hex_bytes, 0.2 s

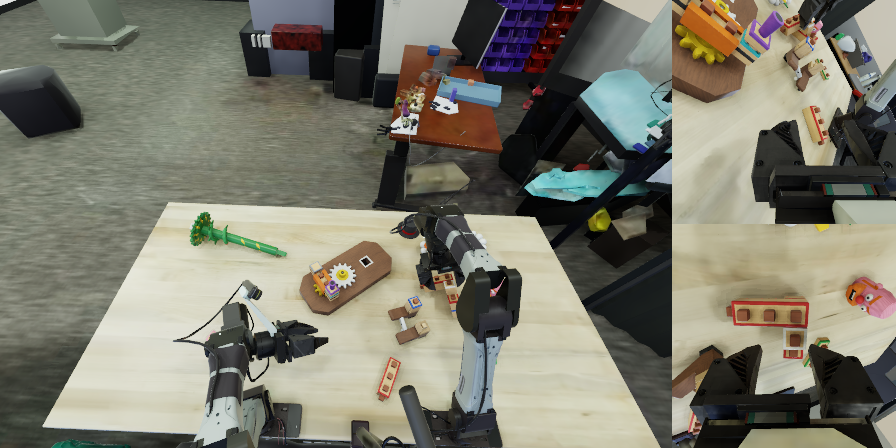R 355 781 397, 37 91 -21, 93 -37 3, 61. L -33 732 237, 91 29 31, 42 -72 -55, 57. Camera 865, 2 78 63, 100 -2 0

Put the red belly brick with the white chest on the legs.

7FF7FB7FF80080080055E8057FE7F87F67F680560E
